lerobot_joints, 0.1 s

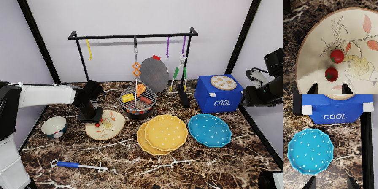R joints 1 64 69 -65 0 0, 268 -401 231, 49 0 -87, -1 -100 -1, 45. L joints -27 103 68 -38 -7 -23, 346 241 55, 29 -1 -96, -7 -100 -1, 34. Camera -173 13 659, 76 -1 -65, -2 -100 -2
{"right_j1.pos": 0.6, "right_j2.pos": 64.3, "right_j3.pos": 69.0, "right_j4.pos": -64.8, "right_j5.pos": -0.2, "right_j6.pos": 0.1, "right_grip.pos": 49, "left_j1.pos": -27.3, "left_j2.pos": 103.0, "left_j3.pos": 67.7, "left_j4.pos": -38.4, "left_j5.pos": -7.3, "left_j6.pos": -22.7, "left_grip.pos": 37}

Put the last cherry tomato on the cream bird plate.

{"right_j1.pos": 0.6, "right_j2.pos": 64.3, "right_j3.pos": 69.0, "right_j4.pos": -64.8, "right_j5.pos": -0.2, "right_j6.pos": 0.1, "right_grip.pos": 50, "left_j1.pos": -20.4, "left_j2.pos": 98.1, "left_j3.pos": 69.0, "left_j4.pos": -51.2, "left_j5.pos": -3.1, "left_j6.pos": -22.1, "left_grip.pos": 37}
